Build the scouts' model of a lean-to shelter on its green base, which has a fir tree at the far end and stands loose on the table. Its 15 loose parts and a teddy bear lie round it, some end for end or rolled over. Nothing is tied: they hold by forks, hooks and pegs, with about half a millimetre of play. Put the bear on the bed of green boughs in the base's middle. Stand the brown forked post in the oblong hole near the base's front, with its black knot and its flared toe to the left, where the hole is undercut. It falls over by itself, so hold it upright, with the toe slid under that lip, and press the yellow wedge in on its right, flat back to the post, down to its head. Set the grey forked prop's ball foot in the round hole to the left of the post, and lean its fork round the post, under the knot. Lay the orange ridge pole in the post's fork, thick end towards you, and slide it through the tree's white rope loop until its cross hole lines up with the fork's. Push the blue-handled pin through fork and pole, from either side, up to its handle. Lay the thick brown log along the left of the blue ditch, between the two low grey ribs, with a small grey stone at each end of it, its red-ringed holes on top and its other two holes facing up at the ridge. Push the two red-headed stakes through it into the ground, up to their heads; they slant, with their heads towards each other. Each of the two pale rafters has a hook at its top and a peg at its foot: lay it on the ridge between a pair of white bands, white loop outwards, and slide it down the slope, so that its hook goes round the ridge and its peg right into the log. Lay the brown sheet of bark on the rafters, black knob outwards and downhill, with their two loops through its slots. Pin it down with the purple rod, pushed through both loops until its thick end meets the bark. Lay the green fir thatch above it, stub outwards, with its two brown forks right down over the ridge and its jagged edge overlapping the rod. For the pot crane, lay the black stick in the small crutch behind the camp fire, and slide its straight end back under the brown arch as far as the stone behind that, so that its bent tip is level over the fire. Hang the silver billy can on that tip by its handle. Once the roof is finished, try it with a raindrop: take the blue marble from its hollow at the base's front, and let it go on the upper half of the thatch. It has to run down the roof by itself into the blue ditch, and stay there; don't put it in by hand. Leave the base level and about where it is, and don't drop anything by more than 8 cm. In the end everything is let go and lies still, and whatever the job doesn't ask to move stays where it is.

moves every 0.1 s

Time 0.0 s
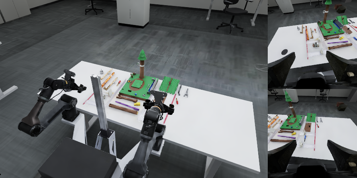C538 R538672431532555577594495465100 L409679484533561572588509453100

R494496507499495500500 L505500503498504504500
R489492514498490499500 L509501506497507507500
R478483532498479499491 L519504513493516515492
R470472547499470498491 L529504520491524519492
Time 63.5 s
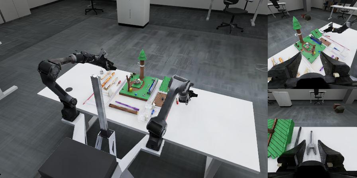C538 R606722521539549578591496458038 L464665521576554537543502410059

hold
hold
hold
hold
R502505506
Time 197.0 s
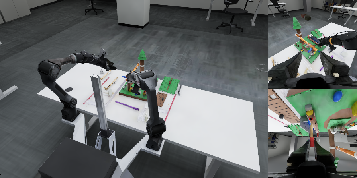C538 R522701523548556567417505555012 L464665521576554537543501410058

R500503499
hold
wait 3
R500502499
R500503499
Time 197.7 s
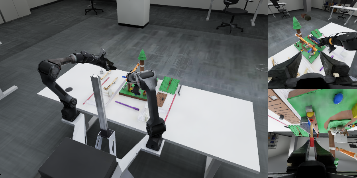C538 R522702523548557567417506555012 L464665521576554537543501410058

R500505499501499500490
R501505499
R500503499
hold
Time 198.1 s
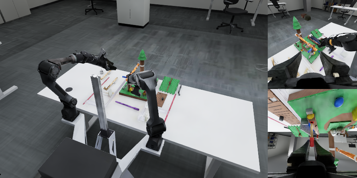C538 R522703522547556568416505554012 L464665521576554537543501410058

hold
hold
R500501500
R500502500
R500503499
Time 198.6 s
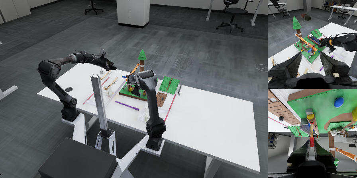C538 R522704522547556568416505554012 L464665521576554537543501410058

R500504499
R500504499
R499505499
R499505499
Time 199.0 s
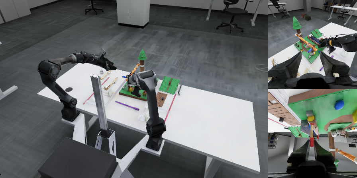C538 R522705522547556568416505554012 L464665521576554537543501410058

R499506499
R500504499
R500502499
hold
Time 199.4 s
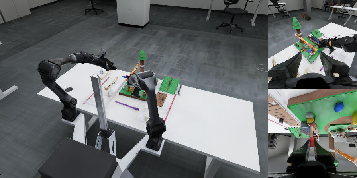C538 R522706522547556568416505554012 L464665521576554537543501410058

hold
R500505498501500499490
R500510497501501498490
R500513497
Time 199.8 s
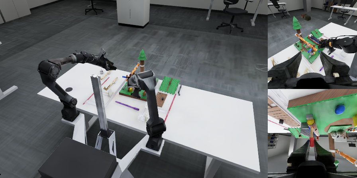C538 R521708521548555569416505554012 L464665521576554537543501410058

R500513497
R501510497
R501509497
R501507498
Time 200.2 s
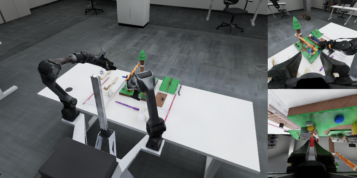C538 R521712521548555569416505554012 L464665521576554537543501410058

R501507498
R501509497
R501511497
R501511497
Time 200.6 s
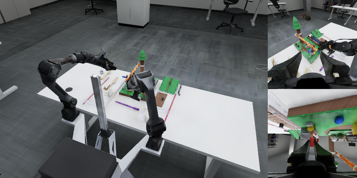C538 R521712520549553569416505555012 L464665521576554537543501410058

R501511497
R500511497
R500511497
R500511497
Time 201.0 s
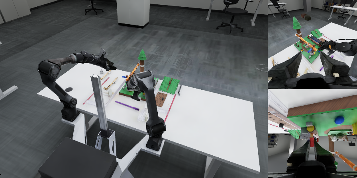C538 R521712520549553570416505555012 L464665521576554537543501410058

R500511497
R500510498
R500510498
R500510498
R500510498
R500511497
R500510498
R500510498
R500506498499500500490
R500503499
R500503499
R500504499
R500504499
R500504499
R500504499
R500504499
R500503499
R500503499
R500503499
R500503499
R500503499
R500502499
R500502499
R500502499
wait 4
R501499500
R501496501
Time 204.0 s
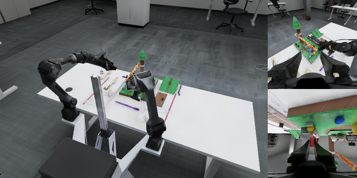C538 R521712520549552570416505555012 L464665521576554537543501410058

R501496500501500500516
R501496500501500500516
R501496500501500500513
R502488503
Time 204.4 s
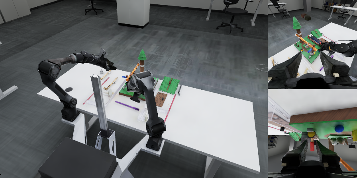C538 R521716519548556568416507554027 L464665521576554537543501410058

R502484505504500499500
R502483505504500499500
R502484504504500499500
R502486504504501499500
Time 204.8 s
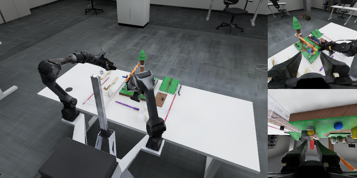C538 R520714519548555569416506554027 L464665521576554537543501410058

R502490503
R502494502
R501496502
R500497502
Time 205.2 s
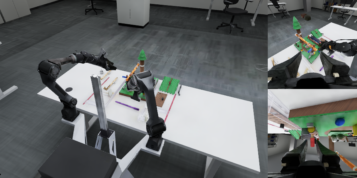C538 R521712520549553569416506555027 L464665521576554537543501410058

hold
hold
hold
hold
R500500500500499500487
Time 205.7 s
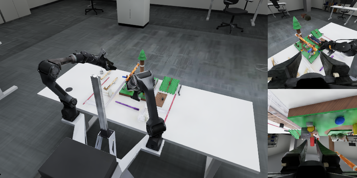C538 R521712520549553570417505555025 L464665521576554537543501410058

R499499501500499500487
R499499501500500500479
R499500500500500500485
R499500500500500500490
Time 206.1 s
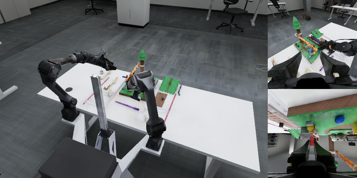C538 R521711520549552570416505555012 L464665521576554537543501410058

R499501500500500500490
R499501500500500500490
hold
R499503499
R499504499501500501490
R499506498
R498509498501500502490
R498510498
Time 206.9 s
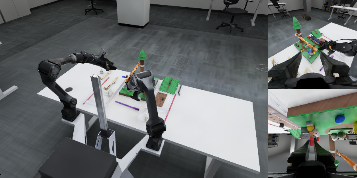C538 R521711520550551570417503556012 L464665521576554537543501410058

R497512498501499503490
R497512498
R497511499
R497511499
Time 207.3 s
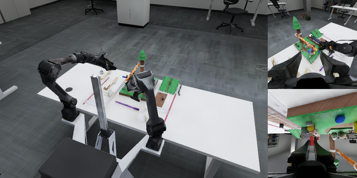C538 R521711520550549571417502556012 L464665521576554537543501410058

R497511499498499502490
R497512499498499502490
R497511499498499502490
R497511499498499502490
R498510499
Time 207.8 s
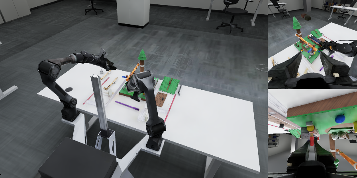C538 R521711520550549571417502556012 L464665521576554537543501410058

R498510499
R498510499
R498510499
R498510499
R498510499
R498510499
R498510499
R498510499
R498510499
R498506499
R499502500499499500490
R499502500
R499503500
R498504500
R498503500
R498504500
R498503500
R499503500
R499503499
R499502499
R500502499
R499502500
R500502499
R500502499
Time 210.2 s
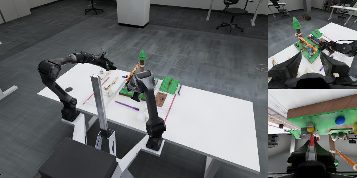C538 R521712520549550571417502555012 L464665521576554537543501410058

hold
R500497500
R499496500
R499497500
R500497500501501500514
R502498500
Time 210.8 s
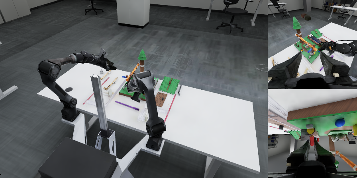C538 R521713520548551571417502555019 L464665521576554537543501410058

R502498500500500500515
R502499500500500499506
R502499500
R503498500
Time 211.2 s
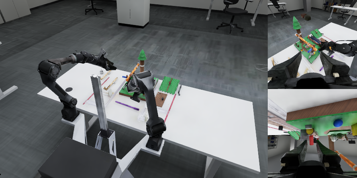C538 R521713520548551571416501555029 L464665521576554537543501410058

R503498500
R503498500
R503498500
R503498500
R503498500
R503498500
R502498500
R502499500
hold
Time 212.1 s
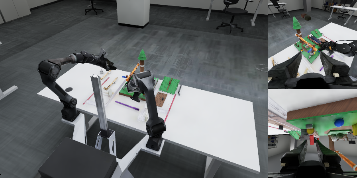C538 R521713520548551571417502555029 L464665521576554537543501410058

hold
hold
R495495492 L500503510498498502500
R489490484499500501500 L500507519496497504500
R486485475499502502500 L498516541491493508500
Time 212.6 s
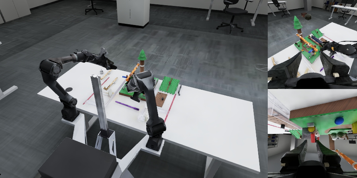C538 R520711518549550571417502556029 L465665525574556537544500410058

R486483470498504504500 L495525557487490511500
R502488467497513510500 L490534568485486513493
R516492466496521516500 L485540571485485514493
R524496463495528523506 L479544570485484514493
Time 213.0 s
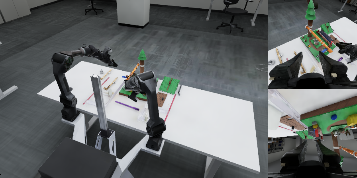C538 R520705508552558563426494567030 L462675546561571536557493418051

R527499461495532528506 L474546568486483514500
R519499461496532531506 L469549565487482514495
R511499462496532533500 L465550562488481514500
R500497465498529535505 L460551559490481514495
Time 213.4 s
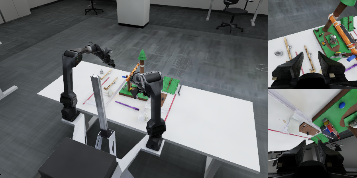C538 R528703497549577541459478589038 L453691568542584535573492432045

R493495469499528537500 L457552556490481513500
R484491475502526538505 L454551551492481513495
R478489480504525539500 L453550547493480513500
R474484487506524539505 L462545537495484511500
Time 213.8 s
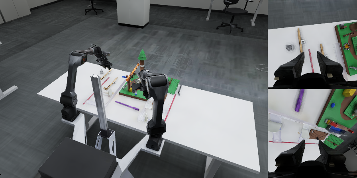C538 R526700488527592529499470595044 L440708584522592533586497450040

R472480493509524540500 L472540529496487510500
R472474501512523539505 L483531521498492506500
R474469507514524539500 L488525516499495504500
R479464513516524538505 L492516511500497502500
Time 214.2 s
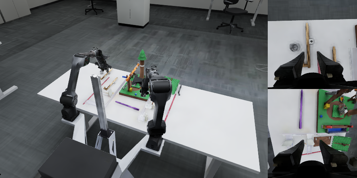C538 R518692486496593535537469587050 L434719590513594531591501458040

R484460516518525537500 L492509509
R492457519519527535500 L494504507
R499454520519528534500 L496501506
R509453521520529532506 L497500505
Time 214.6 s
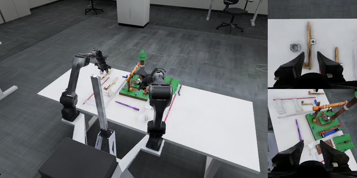C538 R516680489475580555571476566053 L434720591513594530591501459040

R515452520520530531506 L497499504
R521456516518528527505 L497499504
R524460513516526523500 L497499504
R522470510512520517500 L498499504
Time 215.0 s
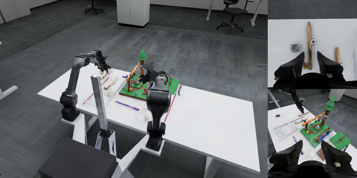C538 R521667493473560575591490541059 L433720591512594531591502459040

R519477507509516513500 L498500503
R513487505506510507500 L499500502
R509493503504507504500
R506496503502505501500
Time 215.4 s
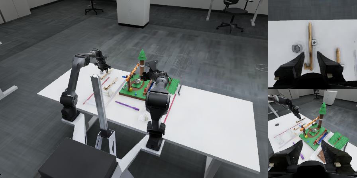C538 R523663494475554580594496532059 L433720592512594532591502459040

R506497503502504501500
R506497503502504501500
R505497502501503500500
R504497502
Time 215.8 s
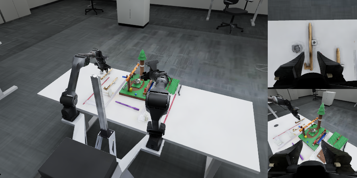C538 R524663495477554581595495530059 L433720592512594532591502459040

R503498501
R502498501
hold
hold
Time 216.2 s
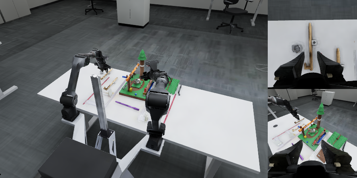C538 R525663495477554581595496529059 L433720592512594532591502459040

L502508502
L504515504
L505518506
L506515506
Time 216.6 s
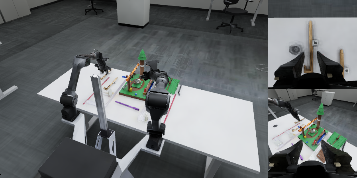C538 R525663495478553581595495529059 L433725593511594531592502460040

L507510505
L506507504
L506506504
L506506504
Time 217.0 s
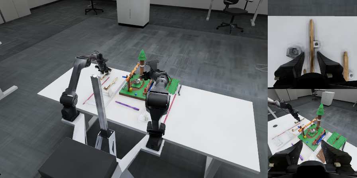C538 R525662495478553582595495529059 L433729594511594531592502460040

L506504503
L505503503
L505503503
L505501502501501500479
